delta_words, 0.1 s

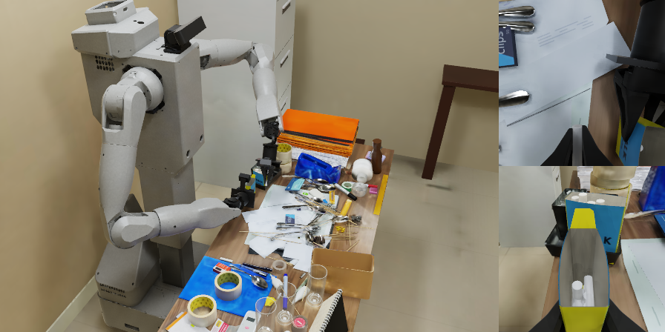R 1 1271 1665, 33 29 90, 94 0 -34, 25. L 71 1198 1637, -10 89 -45, -98 -1 21, 8. Camera 1310, 0 56 83, 100 0 0

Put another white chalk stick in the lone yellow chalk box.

R right 0 tipaway 0 close 3 L left 25 up 2 away 17 cw 6 tipright 1 close 4
